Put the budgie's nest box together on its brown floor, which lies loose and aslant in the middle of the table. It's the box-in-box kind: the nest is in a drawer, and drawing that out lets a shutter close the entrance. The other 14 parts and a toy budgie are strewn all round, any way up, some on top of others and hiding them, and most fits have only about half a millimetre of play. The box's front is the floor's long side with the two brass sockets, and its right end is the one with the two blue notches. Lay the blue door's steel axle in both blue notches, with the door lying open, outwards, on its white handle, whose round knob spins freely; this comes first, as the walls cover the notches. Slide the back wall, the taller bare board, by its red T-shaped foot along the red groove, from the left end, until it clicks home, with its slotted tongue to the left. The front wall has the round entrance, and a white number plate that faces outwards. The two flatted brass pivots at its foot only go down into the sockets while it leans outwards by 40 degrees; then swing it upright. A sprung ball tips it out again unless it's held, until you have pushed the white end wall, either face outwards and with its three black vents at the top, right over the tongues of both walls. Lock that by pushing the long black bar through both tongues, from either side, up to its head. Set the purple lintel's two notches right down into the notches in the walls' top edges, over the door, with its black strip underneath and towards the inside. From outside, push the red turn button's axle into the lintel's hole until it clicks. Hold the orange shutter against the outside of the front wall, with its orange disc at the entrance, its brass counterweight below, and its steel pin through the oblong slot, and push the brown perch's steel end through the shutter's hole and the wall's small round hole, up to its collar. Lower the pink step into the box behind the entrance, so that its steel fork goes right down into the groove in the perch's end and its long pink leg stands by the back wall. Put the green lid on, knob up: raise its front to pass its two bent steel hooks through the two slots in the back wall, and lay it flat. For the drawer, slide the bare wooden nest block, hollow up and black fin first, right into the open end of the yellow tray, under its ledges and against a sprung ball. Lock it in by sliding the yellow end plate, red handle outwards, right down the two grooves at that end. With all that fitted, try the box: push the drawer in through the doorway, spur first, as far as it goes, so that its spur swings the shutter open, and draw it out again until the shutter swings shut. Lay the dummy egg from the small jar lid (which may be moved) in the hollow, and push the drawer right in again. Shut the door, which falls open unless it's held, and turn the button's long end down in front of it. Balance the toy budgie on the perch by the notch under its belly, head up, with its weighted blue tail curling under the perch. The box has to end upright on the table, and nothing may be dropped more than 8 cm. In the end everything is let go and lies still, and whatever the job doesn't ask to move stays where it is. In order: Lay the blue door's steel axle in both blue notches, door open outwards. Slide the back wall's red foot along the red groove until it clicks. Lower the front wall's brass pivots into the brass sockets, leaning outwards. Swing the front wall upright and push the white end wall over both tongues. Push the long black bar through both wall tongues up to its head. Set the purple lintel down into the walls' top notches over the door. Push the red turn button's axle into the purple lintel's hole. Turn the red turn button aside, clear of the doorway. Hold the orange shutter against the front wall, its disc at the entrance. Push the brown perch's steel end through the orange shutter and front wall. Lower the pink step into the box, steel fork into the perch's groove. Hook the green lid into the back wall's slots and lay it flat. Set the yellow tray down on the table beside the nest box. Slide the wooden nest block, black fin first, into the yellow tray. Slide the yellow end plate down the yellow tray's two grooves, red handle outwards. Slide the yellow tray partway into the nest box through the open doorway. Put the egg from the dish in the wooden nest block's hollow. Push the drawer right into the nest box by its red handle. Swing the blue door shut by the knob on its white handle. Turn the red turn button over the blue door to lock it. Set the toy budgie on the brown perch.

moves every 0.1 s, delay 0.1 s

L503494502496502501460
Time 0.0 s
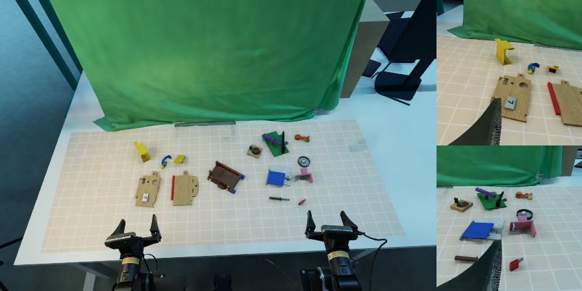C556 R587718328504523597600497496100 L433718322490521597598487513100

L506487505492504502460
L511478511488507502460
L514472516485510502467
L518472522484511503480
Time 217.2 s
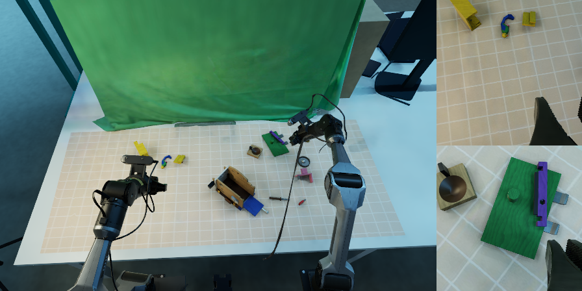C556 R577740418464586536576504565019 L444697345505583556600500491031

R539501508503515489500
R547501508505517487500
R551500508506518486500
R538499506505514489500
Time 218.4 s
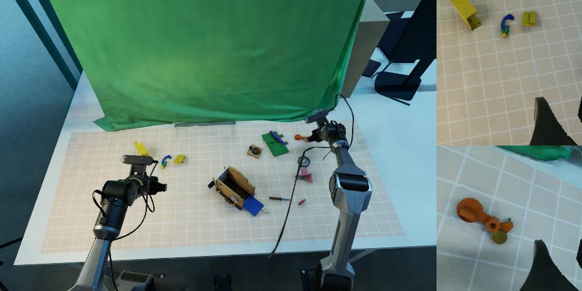C556 R609741426514579559590465527032 L444697345505583556600500491031

R522476513524500491500
R505478512523494495500
R492481510522489499500
R482486505518486502500
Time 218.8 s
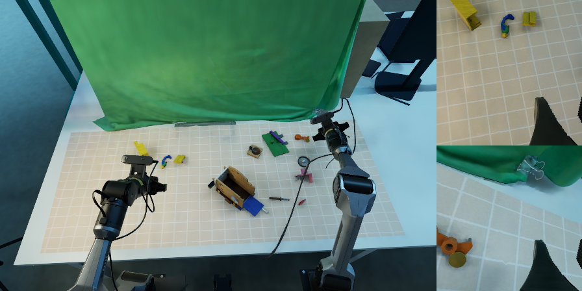C556 R616736431520559578586451515032 L444697345505583556600500491031

R482491501512488504500
R475495497509485507500
R468500493506483509500
R462504489505481511500
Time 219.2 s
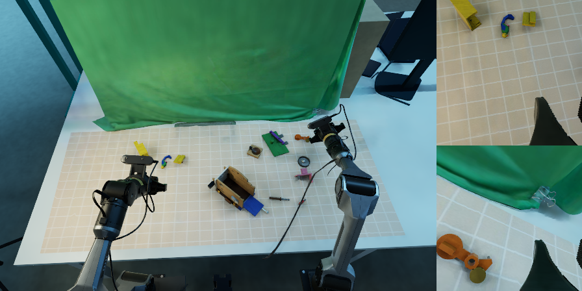C556 R608735431505548587586453521032 L444697345505583556600500491031

R471503490503486509500
R471505487501487509500
R470506484499487510500
R474506485499488509500
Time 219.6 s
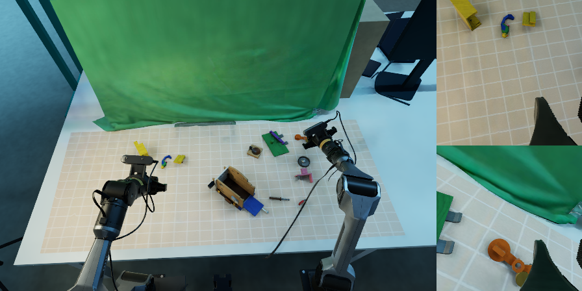C556 R597738427484546587585462535032 L444697345505583556600500491031

R472508483497488510500
R472510481496488510500
R475510482496489510500
R477510483496491508500
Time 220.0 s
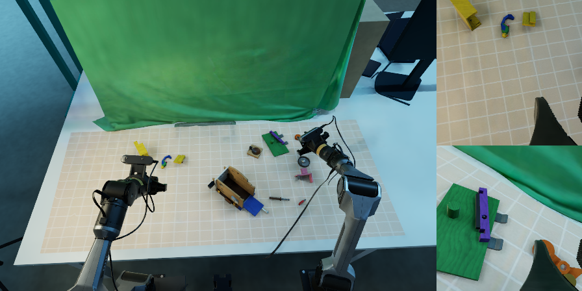C556 R587741421467547582583473549032 L444697345505583556600500491031

R481510486496493507500
R484511488496494506500
R485510490496494505500
R489508492497496504500
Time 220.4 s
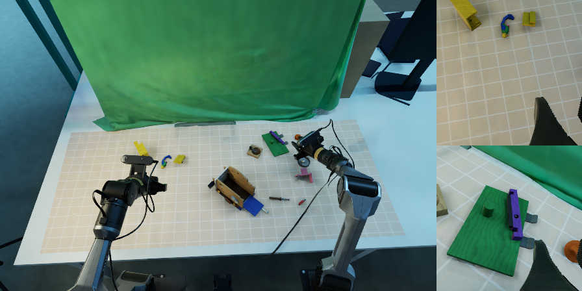C556 R582743417458547578581480556032 L444697345505583556600500491031

R491509494498497503500
R492509495498498503500
R492509496498498502500
R493509497498498502500
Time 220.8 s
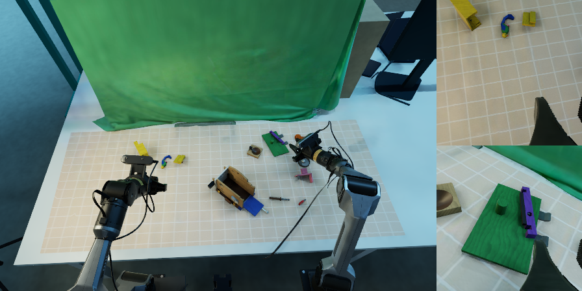C556 R579745415453547575579485559032 L444697345505583556600500491031

R492509497498498502500
R492508498498498502500
R494505498
R496503499
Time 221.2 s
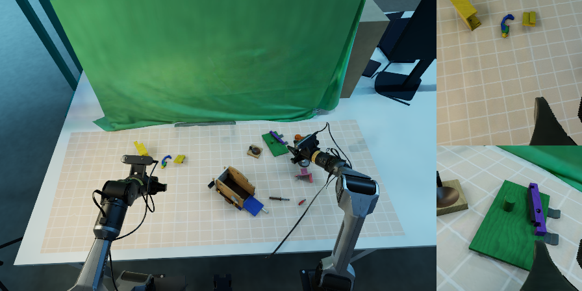C556 R577748415451548573578487561032 L444697345505583556600500491031

R498501499
R498501499
R498501499
hold
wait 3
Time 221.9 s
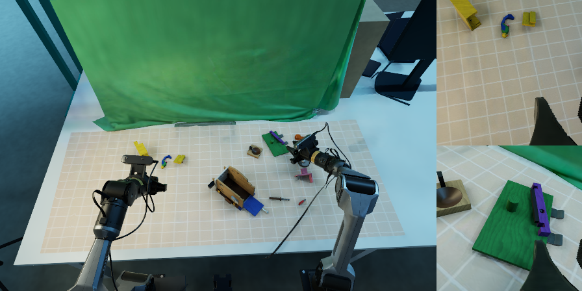C556 R576748415451548573578487561032 L444697345505583556600500491031

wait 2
R499503503498500502490
R497505505497500504490
R496506509495500507495
R494506512495500508500
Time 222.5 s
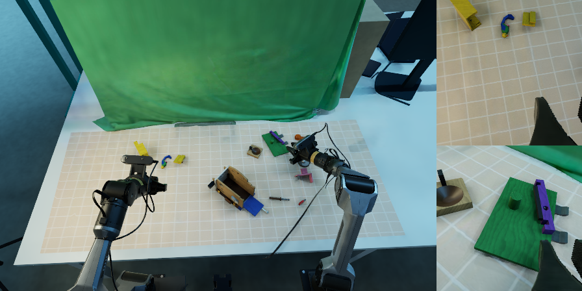C556 R576750415450548572578491562023 L444697345505583556600500491031

R494505514496500507500
R493505513497500505500
R495502510
R496501509
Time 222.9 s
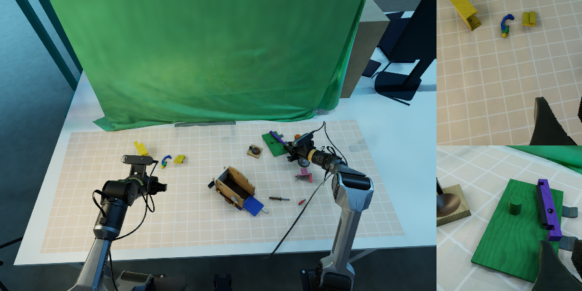C556 R574753418446549569579500562023 L444697345505583556600500491031

R497500509
R497500510
R497500509
R497501509
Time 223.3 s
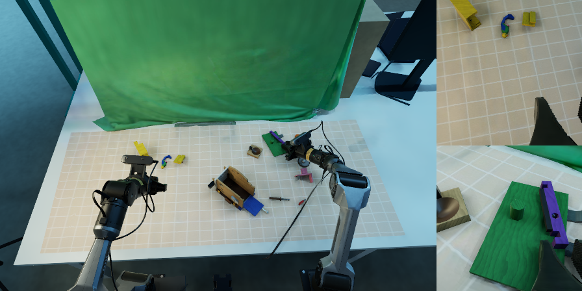C556 R571754420445548568578502562023 L444697345505583556600500491031

R498502510
R500501509
R502499507
R504498505
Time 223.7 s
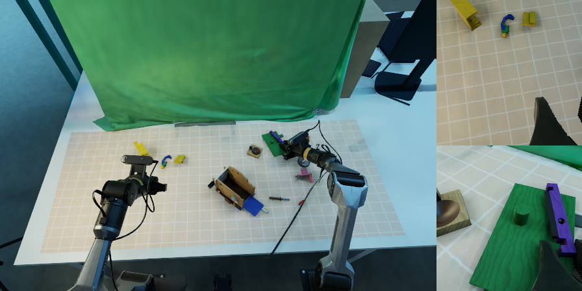C556 R569755421444548567578503563023 L444697345505583556600500491031

R505498505
R505498505
R505498505
R504499503
R502499502
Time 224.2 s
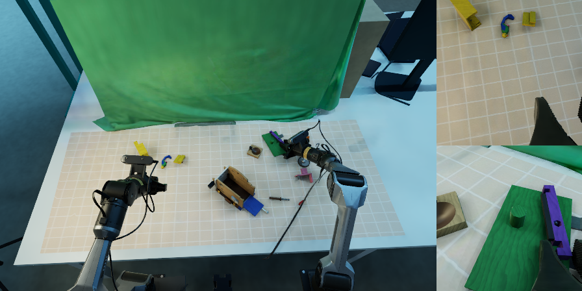C556 R570755422445548568578502562023 L444697345505583556600500491031

hold
hold
hold
R500500500500501500478
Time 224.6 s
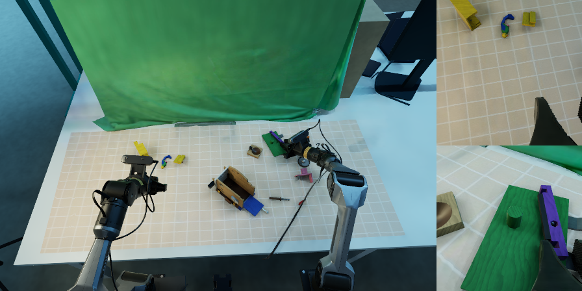C556 R570755423446548569579501562023 L444697345505583556600500491031

R500500500500500500478
R500500500500500500490
R500500499500500500490
R500500499500500500490
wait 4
R501494500
R503488499
R502483499
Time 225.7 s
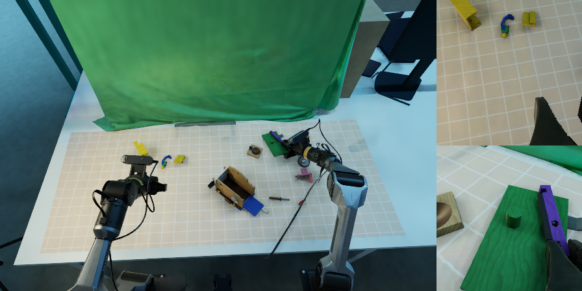C556 R570755423446548569579501562011 L444697345505583556600500491031

R501480499501500500490
R501486500
R501493500
R501498499
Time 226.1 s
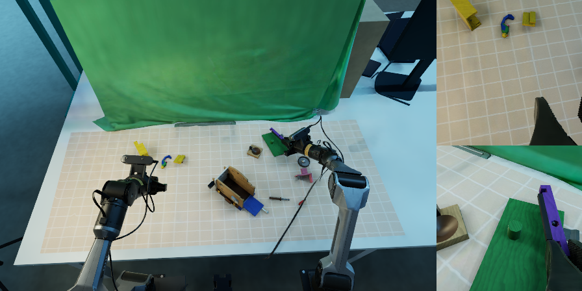C556 R570749423445548569579501562011 L444697345505583556600500491031

R501499499
R501498499
R501498500
R501498500
hold
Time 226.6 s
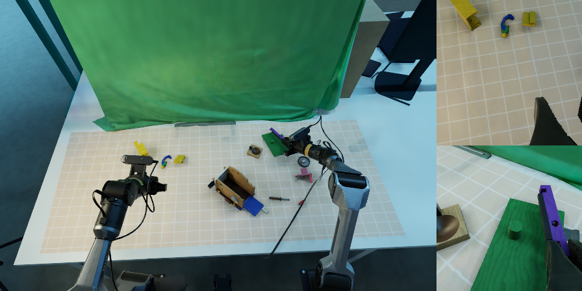C556 R570749423445548569579501562011 L444697345505583556600500491031

hold
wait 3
R501489500501500500490
R500479500502499500490
R492469500504498497490
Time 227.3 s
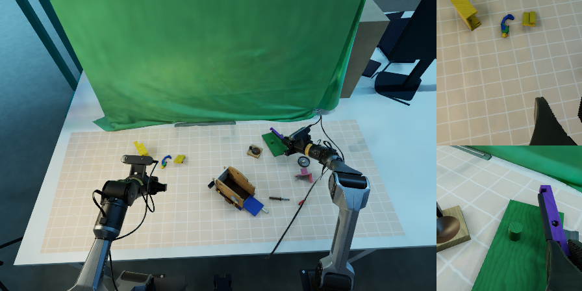C556 R570748423445548569579501562011 L444697345505583556600500491031

R483464499505496493490
R479468499505496492490
R470472497506494490490
R466476495507493488490
